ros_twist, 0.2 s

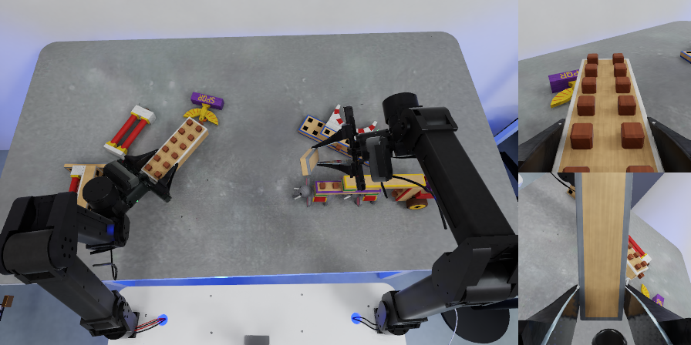R 314 -131 239, 1 94 -35, 81 20 55, 31. L 384 232 84, 80 -59 -14, -60 -80 -5, 63. Camera 5 -8 847, 41 0 -91, -1 -100 0

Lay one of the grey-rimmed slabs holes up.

right_twist: {linear: {x: 0.000, y: 0.000, z: 0.000}, angular: {x: 0.00, y: 0.00, z: 0.00}}
right_gripper: {position: 0.000}
left_twist: {linear: {x: -0.002, y: 0.038, z: -0.046}, angular: {x: -0.01, y: 0.12, z: 0.15}}
left_gripper: {position: 0.022}
